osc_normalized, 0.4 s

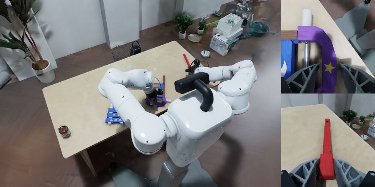R 560 -480 17, 82 -25 -51, -29 -96 0, 22. L 367 -59 25, -16 -27 -95, -86 50 0, 33. Camera -277 364 1099, 56 -27 -78, -43 -90 0

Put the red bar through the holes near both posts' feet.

[-0.072, 0.043, 0.155, 0.006, 0.072, 0.198, 1.00, 0.100, 0.005, 0.182, 0.034, -0.022, 0.250, 0.16]
